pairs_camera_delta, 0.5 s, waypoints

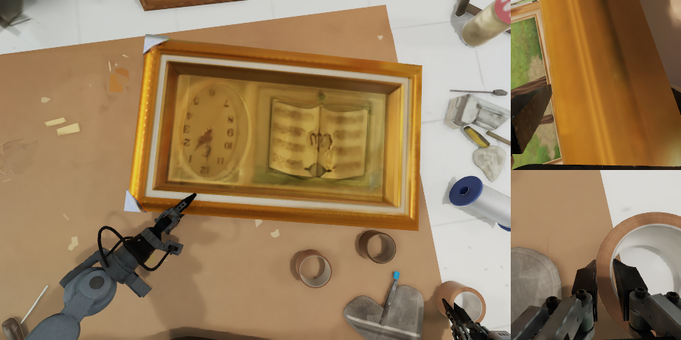R 514 354 642, -1 -51 86, 100 0 1, 16. L -164 77 644, 65 -64 42, -28 31 91, 88. Camera 701, 1 -8 -100

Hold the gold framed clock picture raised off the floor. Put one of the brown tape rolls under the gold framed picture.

R: position x=-8 y=-11 z=-27 rotation rx=+0.0 ry=-0.2 rz=-2.5 grip=-16 | L: position x=+1 y=-1 z=-8 rotation rx=-0.6 ry=+0.7 rz=-0.4 grip=-41
